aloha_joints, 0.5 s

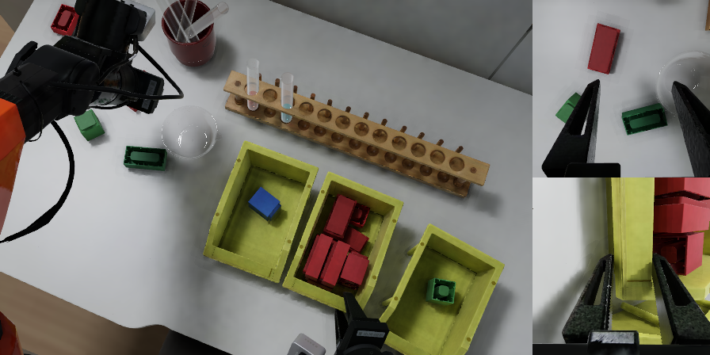R joints 46 124 -20 -73 -13 -62, 285 -44 43, 66 46 -59, 66 3 75, 27. L joints 1 116 -82 27 1 0, 440 352 129, 42 6 -91, 6 -100 -3, 54. Camera 178 29 937, 25 12 -96, 42 -91 0
[0.021, 2.025, -1.435, 0.473, 0.019, 0.001, 0.56, 0.808, 2.162, -0.345, -1.268, -0.222, -1.085, 0.28]

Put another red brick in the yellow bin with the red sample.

[0.392, 2.331, -1.845, 0.595, -0.164, 0.273, 0.57, 0.808, 2.162, -0.345, -1.268, -0.222, -1.085, 0.14]
